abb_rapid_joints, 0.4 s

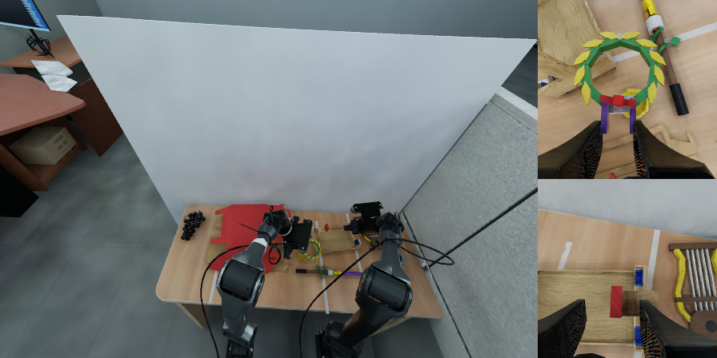R joints -26 97 -72 24 48 -50, 391 -265 145, 50 13 -86, 22 -98 -2, 44. L joints -20 94 -64 -28 54 102, 303 -29 119, 10 -44 -89, -96 21 -21, 27. Camera -120 79 924, 69 3 -72, 8 -100 3
T_ROB_R: MoveAbsJ [-26.4,96.8,-72.0,24.3,48.3,-49.9], vmax, fine, tool0;
T_ROB_R: g_MoveTo 44.0;
T_ROB_L: MoveAbsJ [-19.9,93.8,-63.8,-28.3,54.2,101.9], vmax, fine, tool0;
T_ROB_L: g_MoveTo 26.9;

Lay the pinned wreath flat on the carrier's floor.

T_ROB_R: MoveAbsJ [-33.6,96.4,-80.9,24.4,58.6,-53.0], vmax, fine, tool0;
T_ROB_R: g_MoveTo 45.2;
T_ROB_L: MoveAbsJ [-31.5,92.8,-62.8,-18.6,46.5,71.2], vmax, fine, tool0;
T_ROB_L: g_MoveTo 14.2;
